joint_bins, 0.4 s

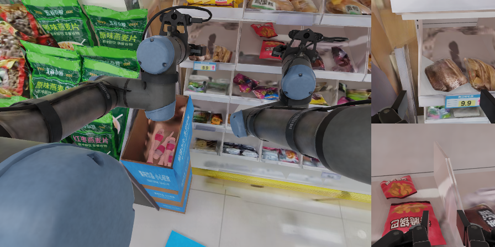R joints -68 -120 -111 27 58 12, 756 -267 80, 92 -20 -35, -21 -98 0, 35. L joints -93 -104 -113 2 88 1, 680 102 128, 81 -9 -58, -10 -99 0, 87. Camera 79 -2 609, 52 12 -84, 12 -99 -6

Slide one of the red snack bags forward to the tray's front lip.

130 122 133 131 130 127 102 132 133 125 127 126 129 254
